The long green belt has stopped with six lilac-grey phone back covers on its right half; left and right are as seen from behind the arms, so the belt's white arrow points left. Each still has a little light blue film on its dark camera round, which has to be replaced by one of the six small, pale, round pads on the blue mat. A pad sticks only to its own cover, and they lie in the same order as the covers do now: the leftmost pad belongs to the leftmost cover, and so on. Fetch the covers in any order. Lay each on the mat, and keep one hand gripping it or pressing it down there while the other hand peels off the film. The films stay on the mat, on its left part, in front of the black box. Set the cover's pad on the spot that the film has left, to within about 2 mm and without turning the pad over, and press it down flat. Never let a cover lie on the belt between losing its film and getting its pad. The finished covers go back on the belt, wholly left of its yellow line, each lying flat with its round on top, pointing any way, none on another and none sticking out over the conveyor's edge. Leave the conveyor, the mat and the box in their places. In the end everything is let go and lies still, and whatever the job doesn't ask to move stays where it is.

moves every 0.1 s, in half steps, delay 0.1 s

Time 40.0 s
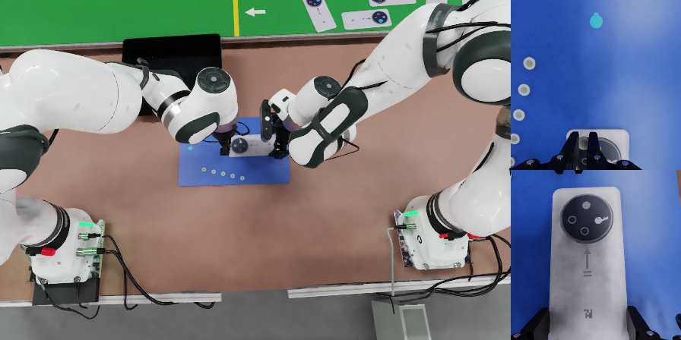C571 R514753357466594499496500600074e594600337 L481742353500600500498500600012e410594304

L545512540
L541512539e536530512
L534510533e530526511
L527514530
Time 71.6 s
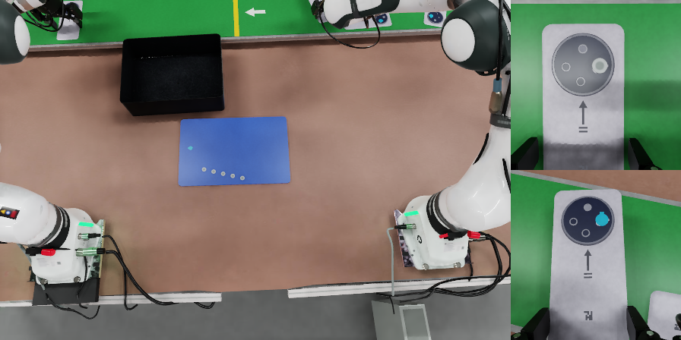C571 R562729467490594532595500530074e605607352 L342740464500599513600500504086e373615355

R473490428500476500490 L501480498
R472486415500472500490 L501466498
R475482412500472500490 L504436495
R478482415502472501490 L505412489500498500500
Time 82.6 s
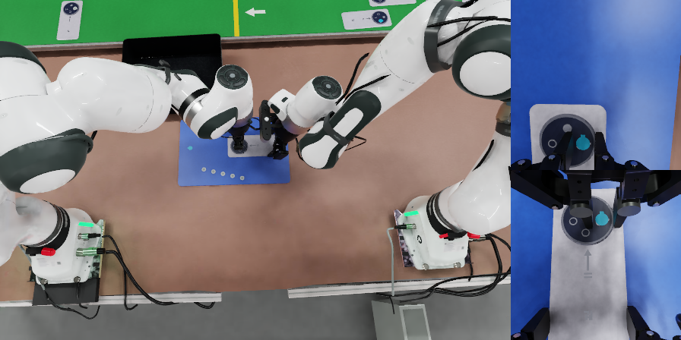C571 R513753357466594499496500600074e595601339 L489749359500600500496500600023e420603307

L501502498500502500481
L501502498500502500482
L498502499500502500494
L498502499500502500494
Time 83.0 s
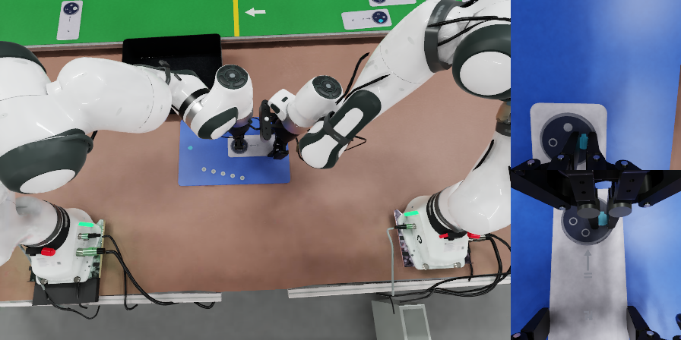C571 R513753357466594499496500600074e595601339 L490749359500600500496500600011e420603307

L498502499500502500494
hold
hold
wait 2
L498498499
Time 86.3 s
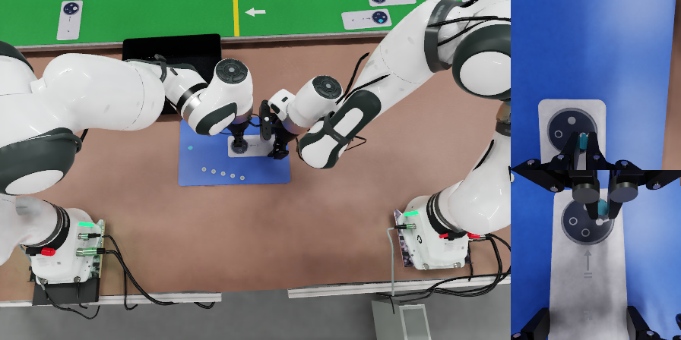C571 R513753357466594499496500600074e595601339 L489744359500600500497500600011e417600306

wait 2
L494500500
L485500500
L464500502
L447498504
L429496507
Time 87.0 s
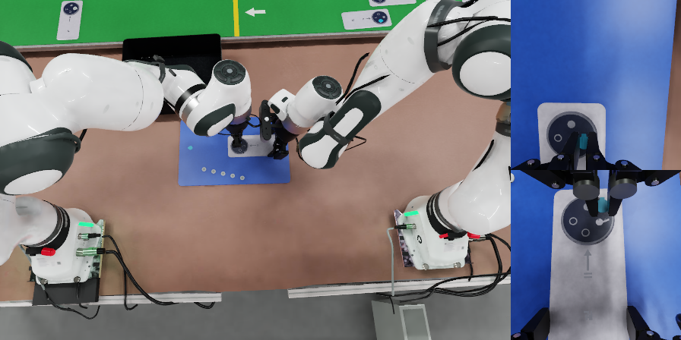C571 R513753357466594499496500600074e595601339 L488745359500600500496500600011e416599306

L421492509
L415490507
L415490507
L415490507
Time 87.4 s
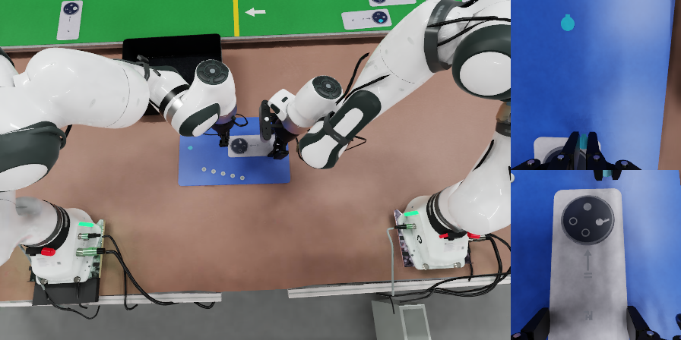C571 R513753357466594499496500600074e595601339 L477745360500600501495499600011e412596306

L415490507
L417490508
L417490508
L419490508
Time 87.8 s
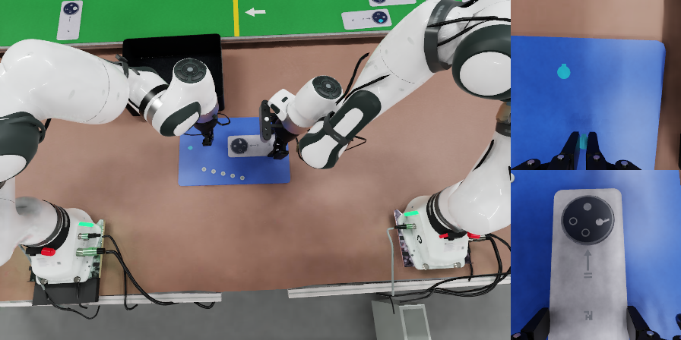C571 R513753357466594499496500600074e595601339 L465745361499600501495499600011e406592306

L419488508
L429498509
L438506507
L460516508
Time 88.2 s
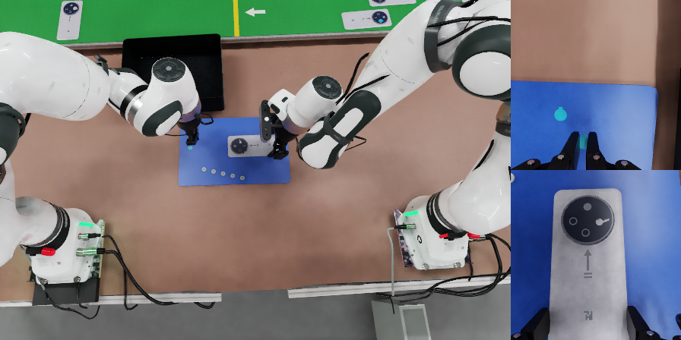C571 R513753357466594499496500600074e595601339 L454745361499600500495500600011e401590307

L477524506
L494522507
L502522507
L506520508
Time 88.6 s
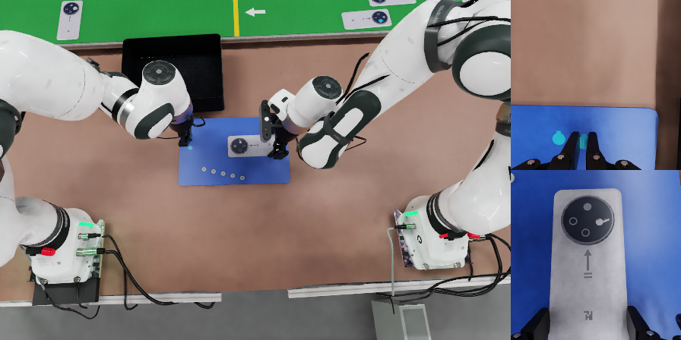C571 R513753357466594499496500600074e595601339 L449747361499600501497499600011e400590308

L506518510
L506518510
L505516512
L505516512498500499516
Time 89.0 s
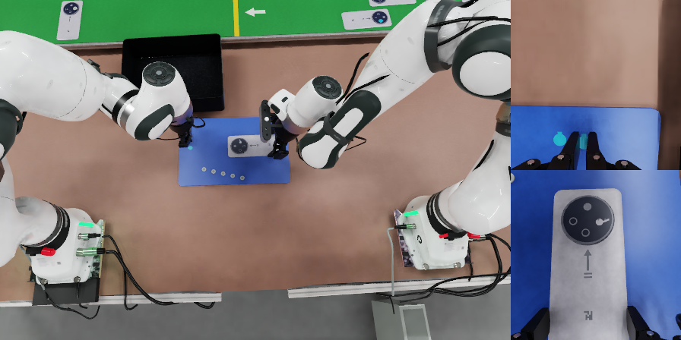C571 R513753357466594499496500600074e595601339 L449748361500600501497499600011e401590308

L505514512498500499516
L506510510498500499516
L508504508
L507500506
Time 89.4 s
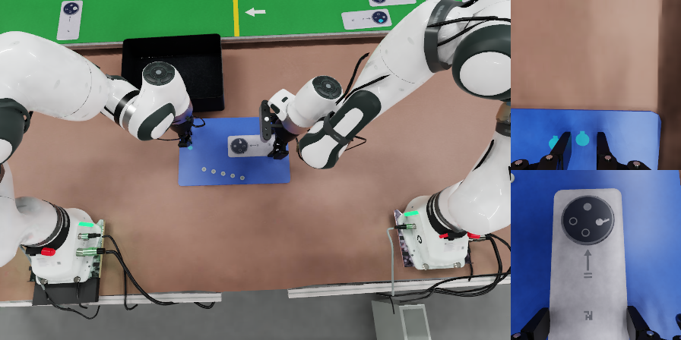C571 R513753357466594499496500600074e595601339 L449750362500600500497500600027e402591309

L504496501
L503482497
L500470494
L508462473
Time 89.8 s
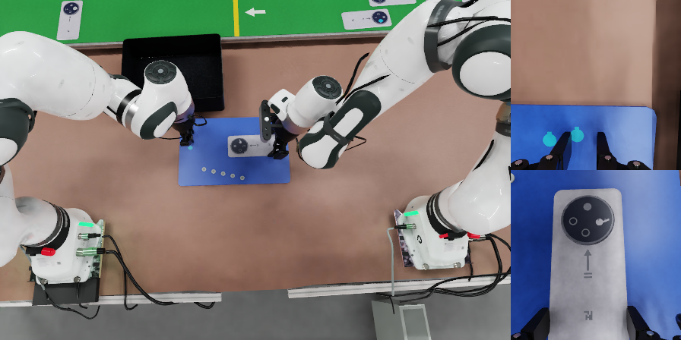C571 R513753357466594499496500600074e595601339 L450749363500600500497500600027e403591309

L511458453
L517458432
L519462418
L515468411
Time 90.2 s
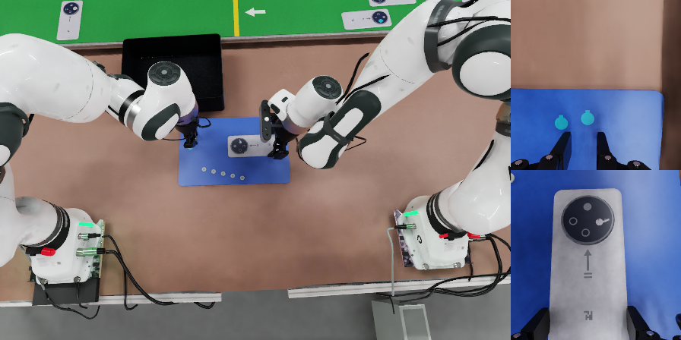C571 R513753357466594499496500600074e595601339 L456747358501600500497500600027e402590306

L511472410
L509472411
L507472417
L498474435
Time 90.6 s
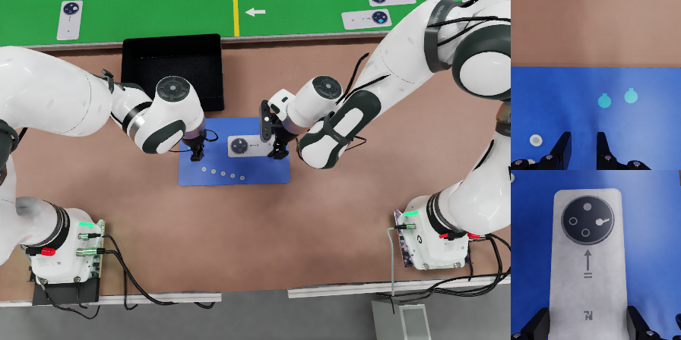C571 R513753357466594499496500600074e595601339 L460746348501600500497500600027e402589303

L495478443
L491480450
L491484452
L492484456
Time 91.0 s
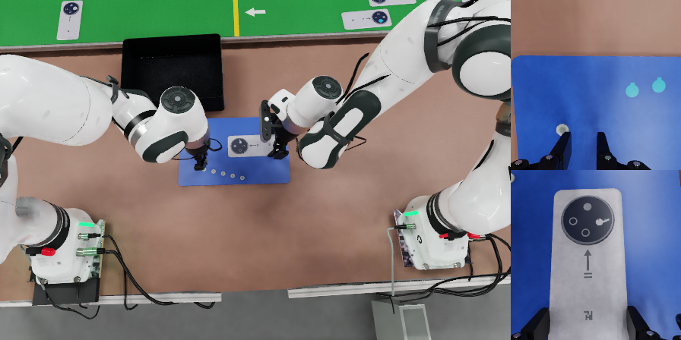C571 R513753357466594499496500600074e595601339 L463745342501600500497500600027e401588301

L490488462
L488494470
L484498475
L485502479
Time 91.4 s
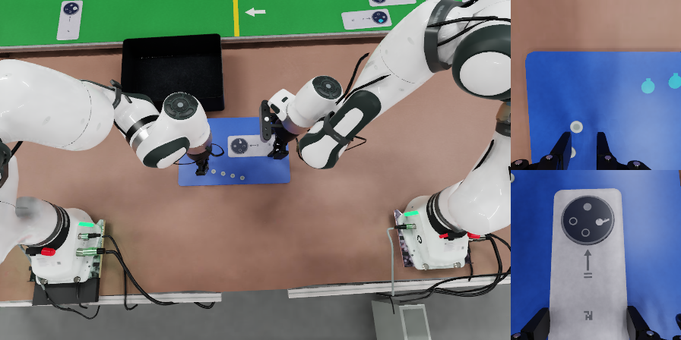C571 R513753357466594499496500600074e595601339 L463746338501600499498501600027e402588300

L486506482
L487508486
L489508488
L490506491e501500490
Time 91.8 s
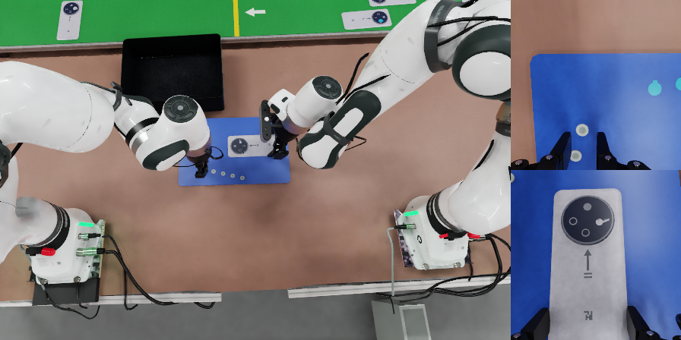C571 R513753357466594499496500600074e595601339 L463746337500600499499501600027e402589300

L490504493
L491502493
L491500493
L491498495
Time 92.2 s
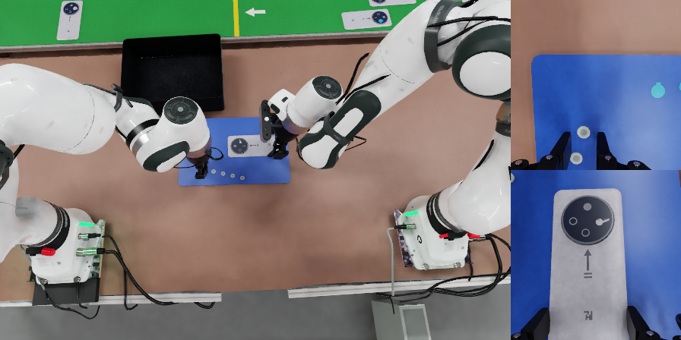C571 R513753357466594499496500600074e595601339 L463747337500600499498501600027e402589299

L491498495
L493498494
L495498495
L497496495
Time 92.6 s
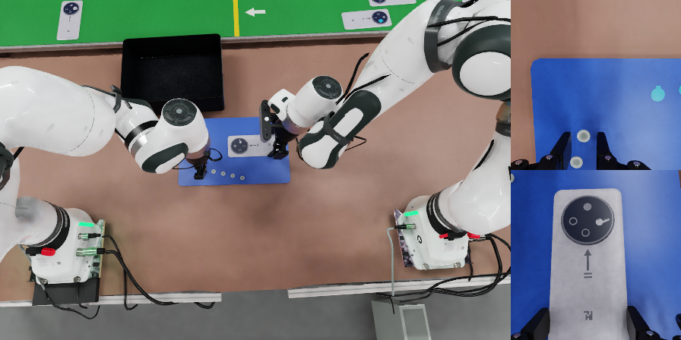C571 R513753357466594499496500600074e595601339 L462747336500600500498500600027e403589299

L499496498
L501494498
L501494498
L501494498
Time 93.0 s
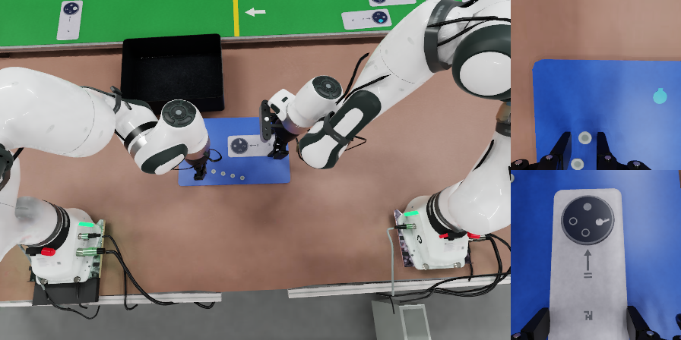C571 R513753357466594499496500600074e595601339 L462748336500600500497500600027e402589298

L501494498
L501494498
L501496498
hold
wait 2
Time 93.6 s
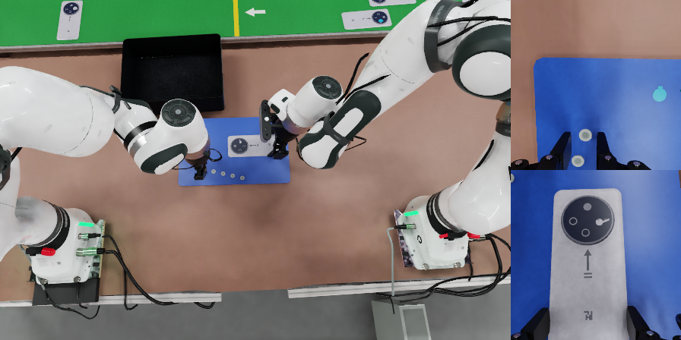C571 R513753357466594499496500600074e595601339 L462747336500600500497500600027e402588298

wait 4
L499506502
L499512502
L499512502
L499516502
L501520502
L503522505
L502522507
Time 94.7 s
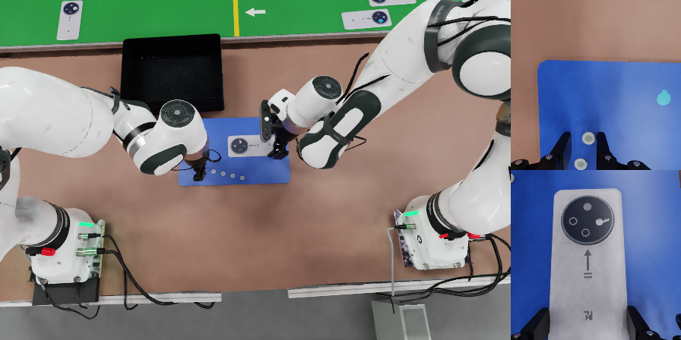C571 R513753357466594499496500600074e595601339 L461747335500600499496501600027e402588298

L502522509
L503524511
L503524511
L503524511
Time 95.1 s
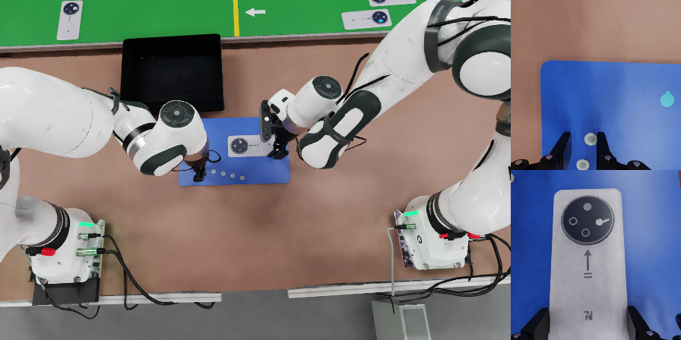C571 R513753357466594499496500600074e595601339 L461748335500600499495501600027e402588298

L503524513
L503522513
L503520511
L504514509
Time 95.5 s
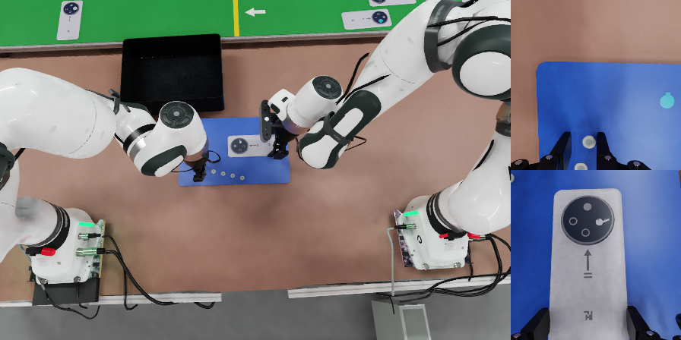C571 R513753357466594499496500600074e595601339 L461749335501600499496501600027e403589299

L507508506
L509500505
L500500500
hold
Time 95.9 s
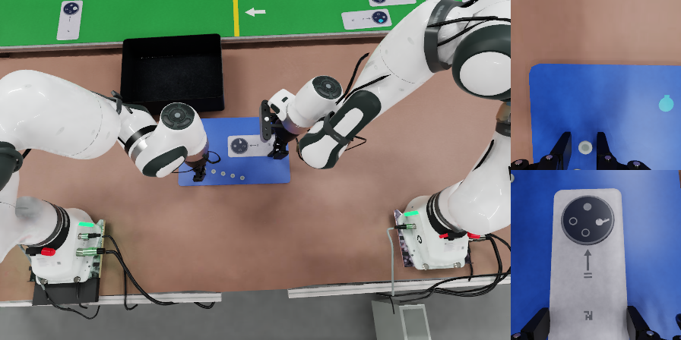C571 R513753357466594499496500600074e595601339 L461751336500600500497500600027e405590299

hold
hold
L498500499500500500478
L498500499500500500478
L500496500500500500479
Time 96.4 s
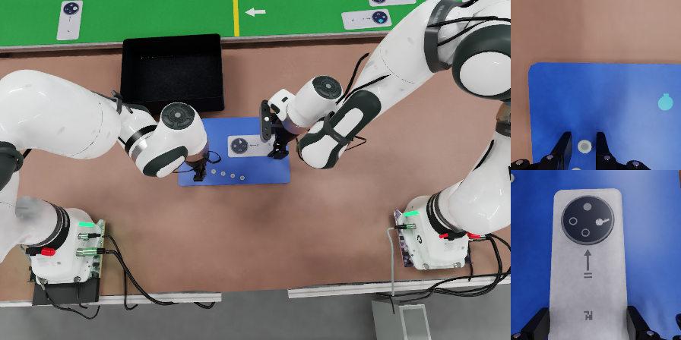C571 R513753357466594499496500600074e595601339 L461751336501600500497500600012e405590299

L502492499499500502493
L508474502499500502493
L511458505499500502493
L528456520
L539456530
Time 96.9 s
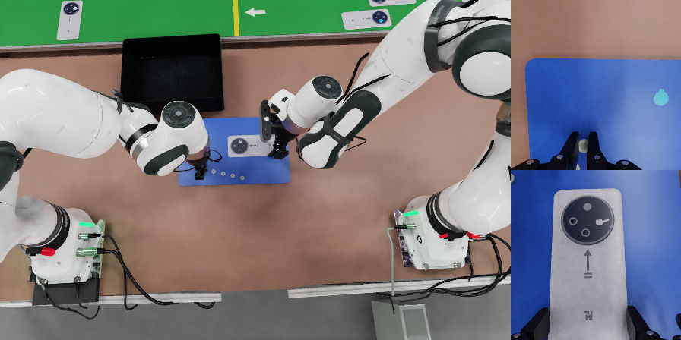C571 R513753357466594499496500600074e595601339 L462750337501600500497500600012e405590299

L549460539
L553466546
L555474555
L553482561
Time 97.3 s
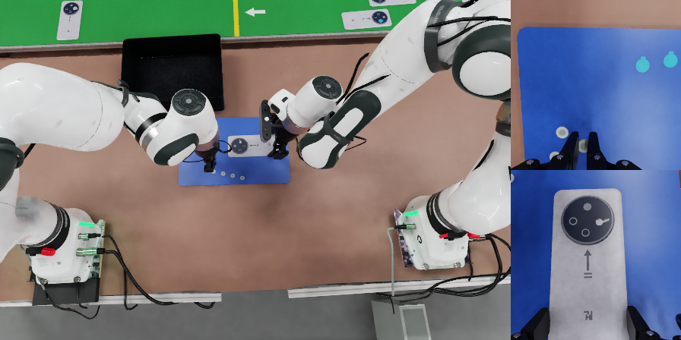C571 R513753357466594499496500600074e595601339 L471744342502600499496501600012e406591300

L554488565502502507490
L554492565502502507490
L557492564502502507490
L552490558
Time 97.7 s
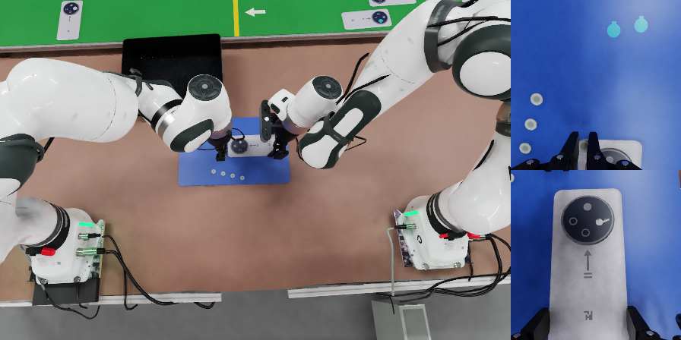C571 R513753357466594499496500600074e595601339 L479743349502600500496501600012e410593301

L541490545
L535494539
L529498531
L525500528
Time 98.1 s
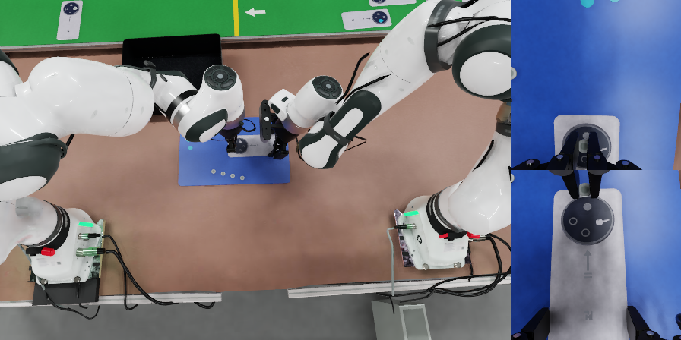C571 R513753357466594499496500600074e595601339 L485743356501600500496500600012e414597303

L519498522
L512502516
L507504510
L506506508
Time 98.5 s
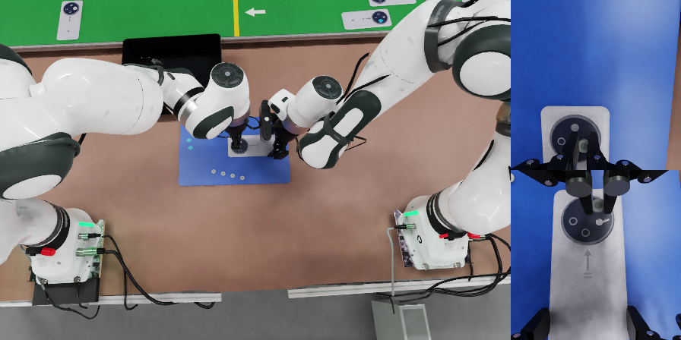C571 R514753357466594499496500600074e595601339 L488745358500600501497499600012e418600304

L506504508
L506504508
L505502505
L505498505
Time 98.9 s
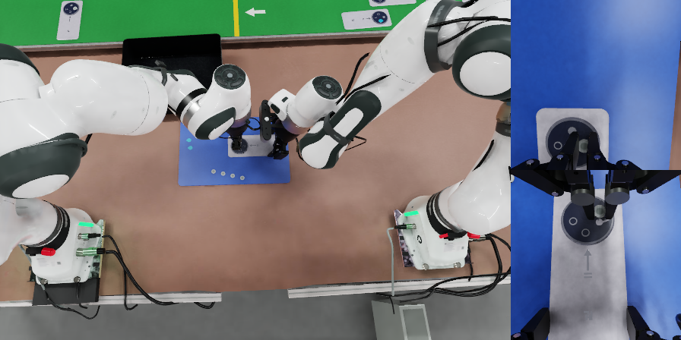C571 R514753357466594499496500600074e595601339 L488748359500600500497500600012e419601305

L505494505
L507490506
L505490505
L505490505
L503492505
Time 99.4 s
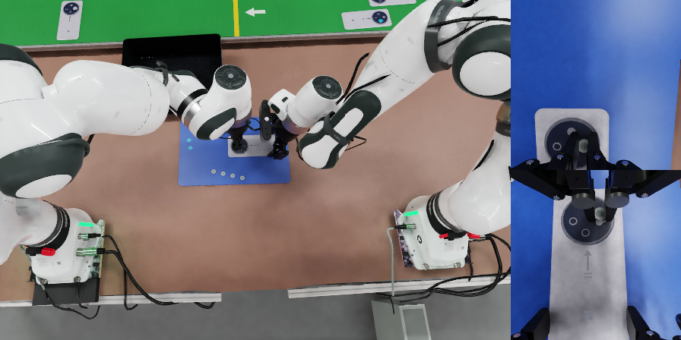C571 R514753357466594499496500600074e595601339 L488748359500600500497500600012e419602305

L501492502
L498494501
L498496499
L496498499
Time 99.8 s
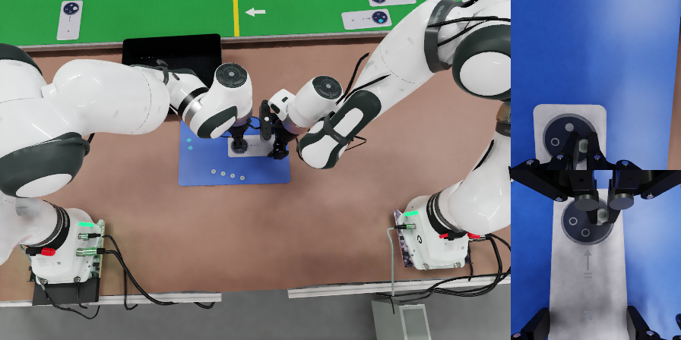C571 R514753357466594499496500600074e595601339 L489747359500600500497500600012e419602305

L496498501
hold
hold
hold
hold
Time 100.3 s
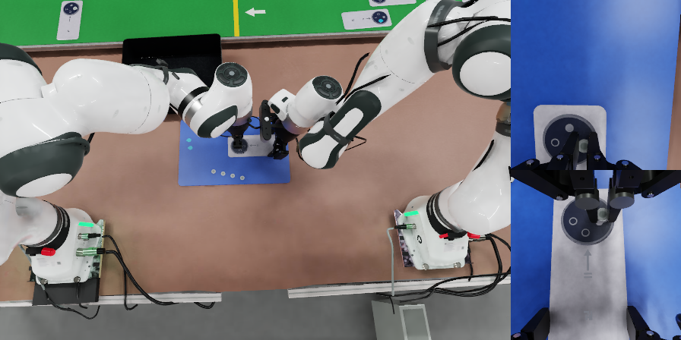C571 R514753357466594499496500600074e595601339 L489747359499600500497500600012e419602305

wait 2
L501500498
L501502496501502498490
L501504496
L501506496
L501508496
L501510496
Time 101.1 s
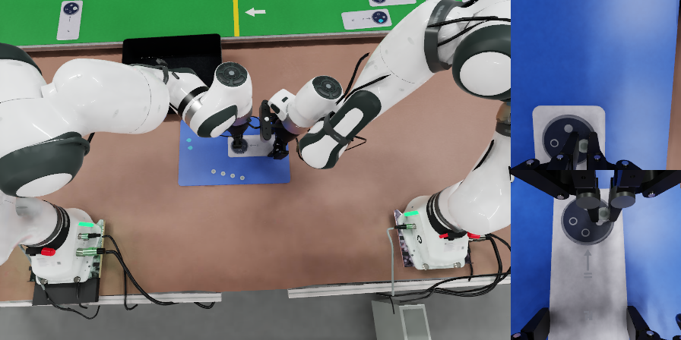C571 R514753357466594499496500600074e595601339 L489747360499600500497500600012e419602305

L501510496
L501512496
L501512496
L501512496
L501512496
L501514496
L503512497
L502510499
L502506501
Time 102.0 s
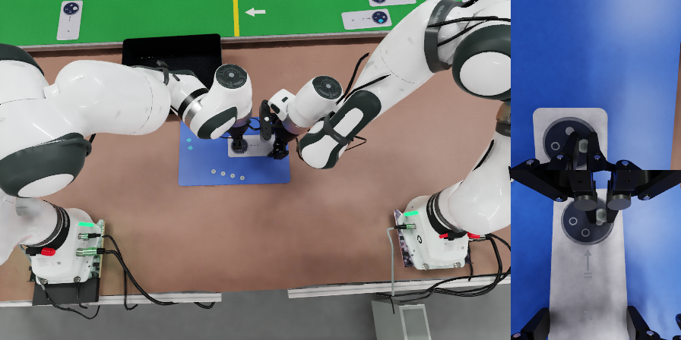C571 R514753357466594499496500600074e595601339 L489749359500600500498500600012e420602305

hold
hold
hold
hold
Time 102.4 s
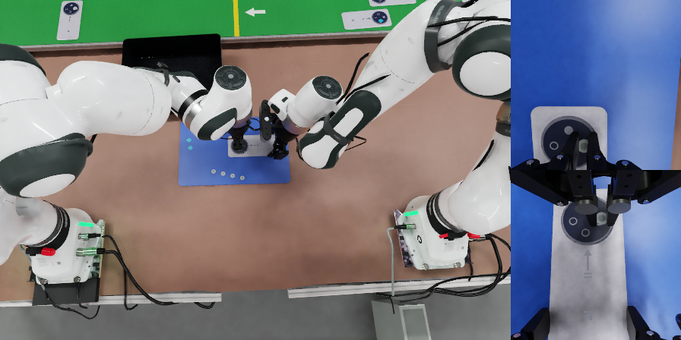C571 R514753357466594499496500600074e595601339 L489749359500600500497500600012e420602305

hold
hold
L498498499500500500516
L498498499500500500516
L498498499500500500516
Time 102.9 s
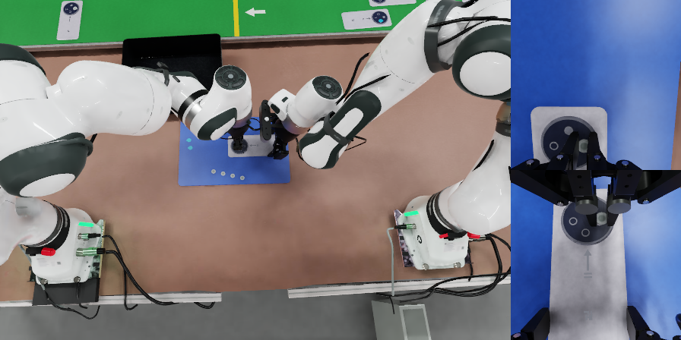C571 R514753357466594499496500600074e595601339 L489749359500600500497500600017e420602306

L500496500500500500506
L503494503
L506490502
L506486502
L506480502
L506476502
L506472502
L506474502
L504474501
